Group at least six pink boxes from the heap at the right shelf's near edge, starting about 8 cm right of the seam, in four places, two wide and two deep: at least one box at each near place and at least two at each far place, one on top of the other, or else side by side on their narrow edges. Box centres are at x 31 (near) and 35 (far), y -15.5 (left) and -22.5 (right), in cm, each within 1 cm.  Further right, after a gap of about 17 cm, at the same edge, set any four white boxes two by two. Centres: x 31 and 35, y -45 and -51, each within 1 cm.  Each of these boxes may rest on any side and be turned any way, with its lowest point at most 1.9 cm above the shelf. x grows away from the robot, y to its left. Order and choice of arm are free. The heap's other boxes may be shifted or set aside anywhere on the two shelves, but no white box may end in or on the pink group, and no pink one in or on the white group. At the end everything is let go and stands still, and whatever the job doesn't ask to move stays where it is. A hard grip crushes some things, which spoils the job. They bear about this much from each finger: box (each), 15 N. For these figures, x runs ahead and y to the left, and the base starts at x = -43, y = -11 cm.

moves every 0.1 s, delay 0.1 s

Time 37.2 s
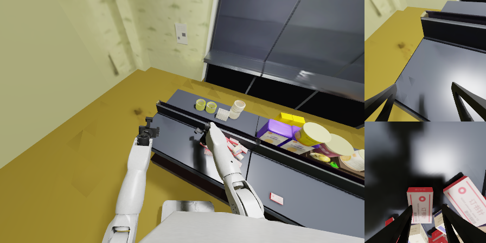C555 R546721353499600501561499579047e557645247 L443682366495561579599514496089e449652214 E500553

R497507493499500500495
R499506494499500500495
R499506494499500500495
R499506494
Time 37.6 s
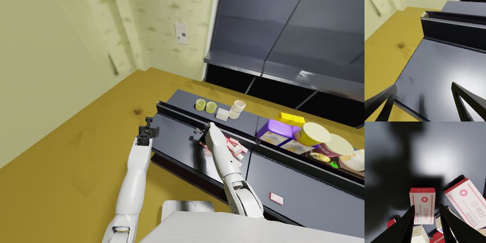C555 R545721353498600501561500579039e556645247 L443682366495561579599514496089e448652214 E500553

R500507494
R500506495
R500506495
R501505493
R501504492499499499500
R501497492
R500491493
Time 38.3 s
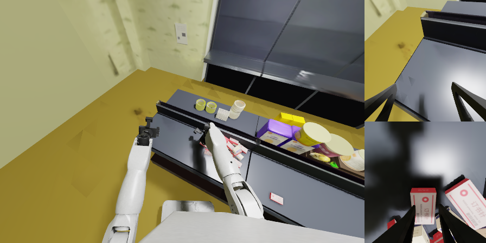C555 R545721352499600502560499580037e556645246 L443682366495561579599514496089e449652214 E500553

R502481496499498499500
R505473501500496499500
R505467505501492499500
R505466507501489499500e513500503
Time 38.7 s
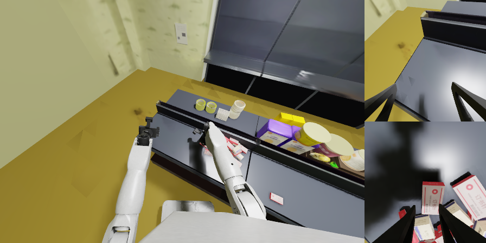C555 R543714349498600499556502583037e559646244 L443682366495561579599514496089e449652214 E500553

R505473506501490499500e508499503
R503481505501493499500
R502490502
R503496501
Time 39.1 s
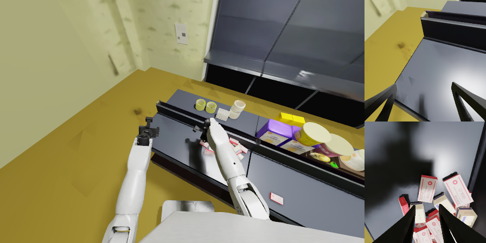C555 R544706351499600500546500589037e562646244 L443682366495561579599514496089e449652214 E500553

R503498501
R502498500
R502498500
R502498500
R502499500
hold
